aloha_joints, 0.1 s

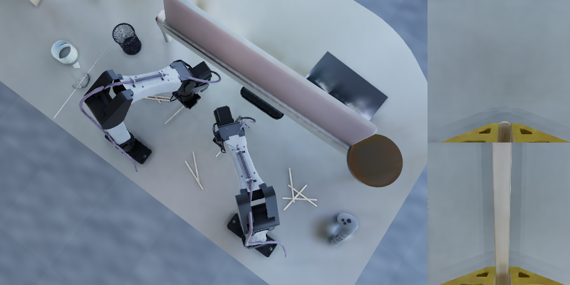R joints 51 117 84 -59 0 56, 234 -22 35, -2 -2 -100, -9 -100 2, 5. L joints -19 105 66 -54 1 -10, 286 212 31, -6 1 -100, -15 -99 0, 5. Camera 124 -43 964, 9 7 -99, 58 -81 -1
[-0.324, 1.833, 1.149, -0.948, 0.019, -0.178, 0.05, 0.883, 2.044, 1.467, -1.029, 0.000, 0.978, 0.05]

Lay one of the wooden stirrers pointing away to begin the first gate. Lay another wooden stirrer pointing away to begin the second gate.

[-0.335, 1.856, 1.196, -0.940, 0.012, -0.293, 0.00, 0.900, 2.077, 1.521, -1.032, 0.004, 0.936, 0.00]
